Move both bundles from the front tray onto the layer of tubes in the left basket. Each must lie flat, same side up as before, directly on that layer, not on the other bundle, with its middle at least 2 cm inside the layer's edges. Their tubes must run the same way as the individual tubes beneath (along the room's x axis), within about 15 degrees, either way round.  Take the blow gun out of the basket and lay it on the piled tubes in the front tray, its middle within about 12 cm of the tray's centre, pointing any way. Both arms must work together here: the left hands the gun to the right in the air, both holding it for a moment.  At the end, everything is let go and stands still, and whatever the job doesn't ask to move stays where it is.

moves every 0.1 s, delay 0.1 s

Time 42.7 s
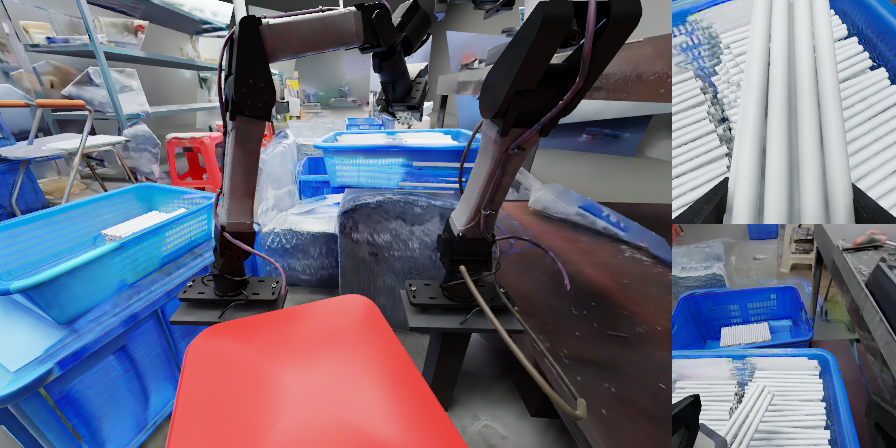C527 R567466426512535593599500487087 L545518429546566560581498441049

L458496508503503498490
L466497508503504498490
L470499507502505498490
L471501507502505498490
L468503507502505499490
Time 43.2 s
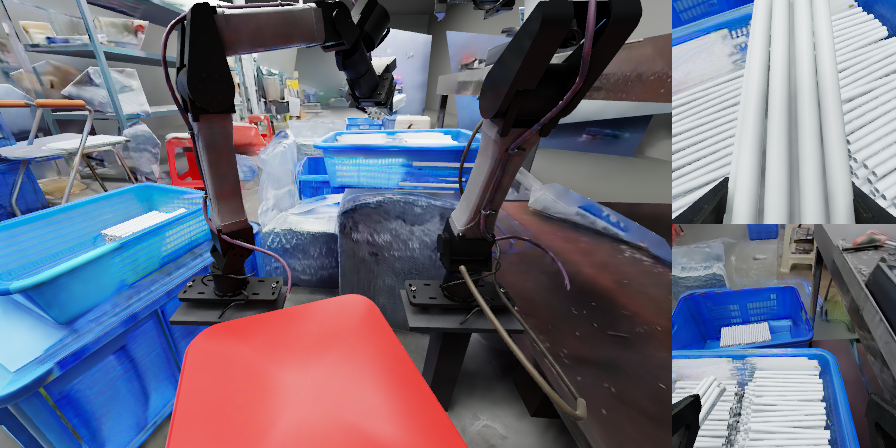C527 R567466426512535593599500487087 L526515433546562563581499441049

L465502507502504499490
L465499506502504499490
L467500506502504499490
L467502505502504500490
L467505505502504500490
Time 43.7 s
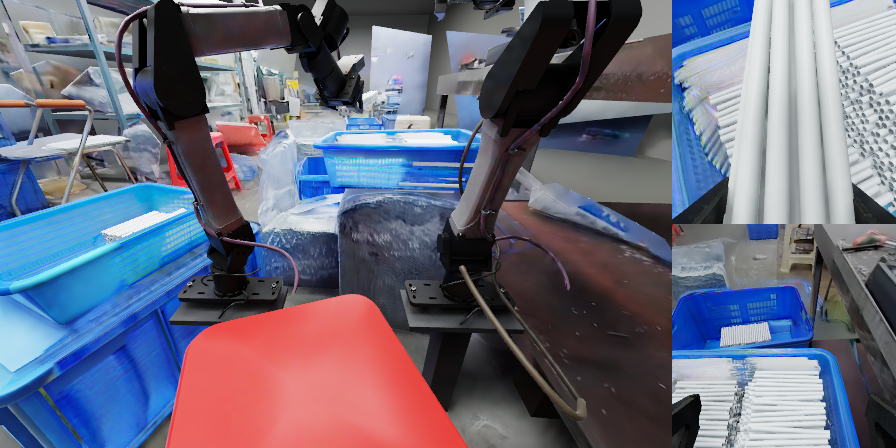C527 R567466426512535593599500487087 L509513437545559567582501443049

L467506505501504500490
L467506504501504500490
L467505504502504500490
L468506502502504501490
L468507502501504501490
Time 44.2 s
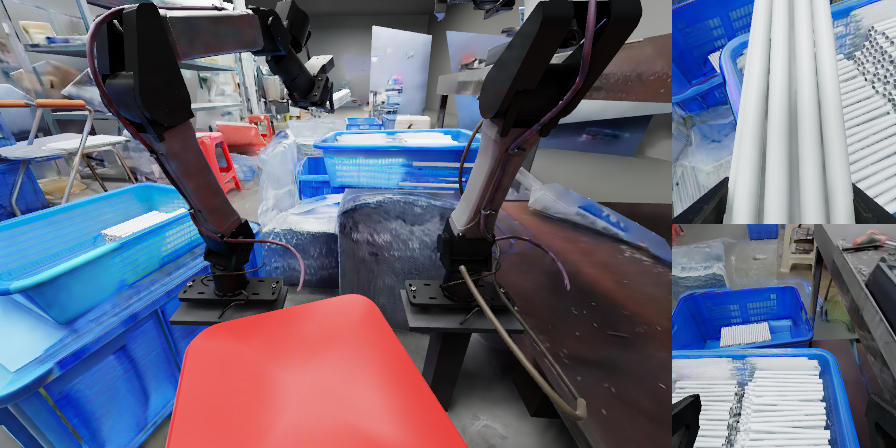C527 R567466426512535593599500487087 L491513439542557571585505447049

L468507502501504501490
L468509501500504501490
L468511499500504501490
L468512498500504501490
L469514497499504501490
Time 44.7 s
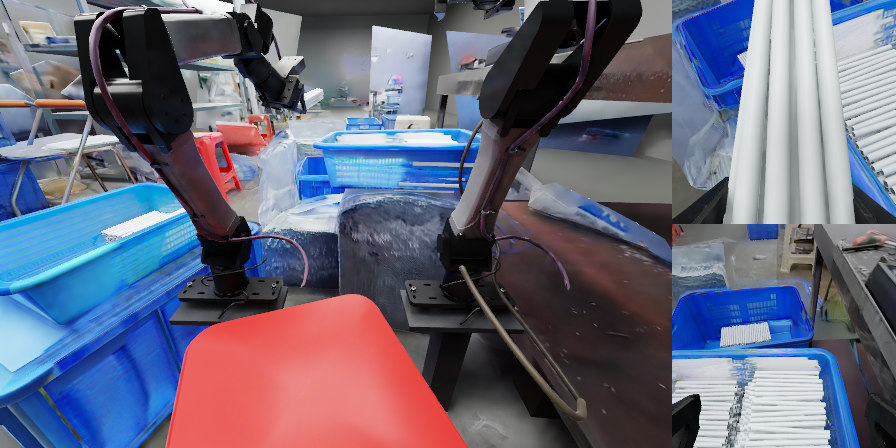C527 R567466426512535593599500487087 L470514441536554576587510452049

L469514497499504501490
L469516496498504501490
L470517495497504500490
L470518493497504500490
L470519492497504500490
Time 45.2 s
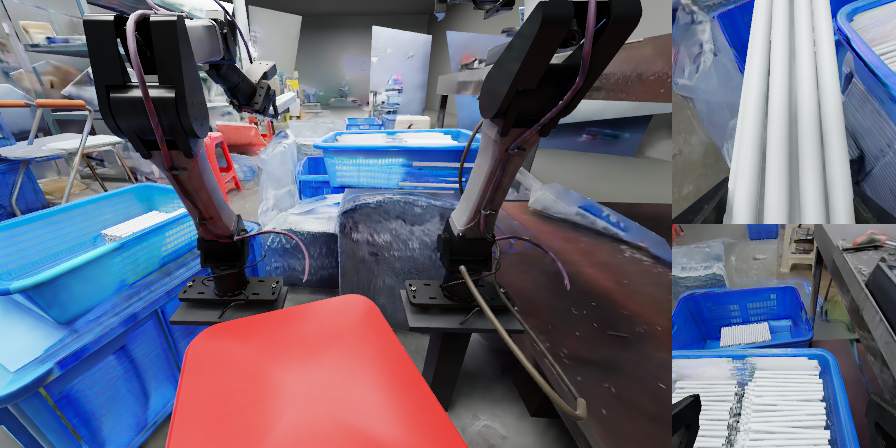C527 R567466426512535593599500487087 L452516441528554579590515458049

L471520492497504500490
L472520491497504499490
L473521491497504499490
L472522491496504498490
L472524491495504498490
